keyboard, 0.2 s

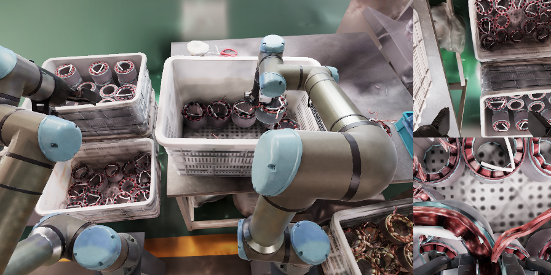R 200 793 655, 0 100 -1, -100 0 7, 23. L -394 551 490, 1 88 47, -100 0 1, 88. Camera 982, -2 84 54, 100 2 0

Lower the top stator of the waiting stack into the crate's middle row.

R> a16 f30 s11 e5 x23
